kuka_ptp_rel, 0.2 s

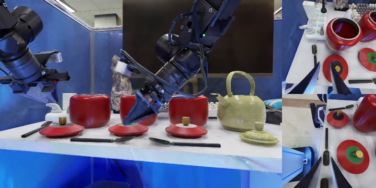R joints 30 115 74 -15 -33 -43, 353 23 49, 8 71 -70, 99 -11 0, 24. L joints -8 95 52 2 -1 -2, 436 237 87, 72 -12 -68, -12 -99 5, 28. Camera -37 -8 116, 100 1 -3, 1 -100 1

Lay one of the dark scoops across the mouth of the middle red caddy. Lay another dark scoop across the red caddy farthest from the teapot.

R: GRIP(25.0)
L: PTP_REL {A1 0.70, A2 1.22, A3 2.69, A4 -4.05, A5 -0.75, A6 -1.14}
L: GRIP(27.6)
